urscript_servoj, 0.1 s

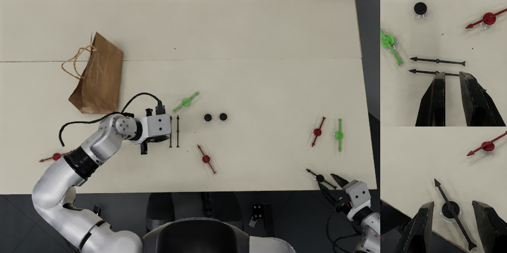R joints 34 -60 -22 27 49 -15 68, 137 -367 42, 71 41 -58, 48 -87 -2, 37. L joints -70 67 -63 -11 -45 36 -50, 270 71 83, 3 -59 -80, -100 -9 2, 12. Camera 149 7 860, 18 0 -98, -2 -100 0
servoj([0.5910, -1.0477, -0.3797, 0.4766, 0.8484, -0.2642, 1.1923]) # right
rq_move(139) # right
servoj([-1.2281, 1.1746, -1.0930, -0.1926, -0.7913, 0.6261, -0.8731]) # left
rq_move(216) # left

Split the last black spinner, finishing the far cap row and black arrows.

servoj([0.5820, -1.0438, -0.3749, 0.4821, 0.8427, -0.2689, 1.1886]) # right
rq_move(132) # right
servoj([-1.2281, 1.1749, -1.0921, -0.1937, -0.7913, 0.6261, -0.8731]) # left
rq_move(211) # left
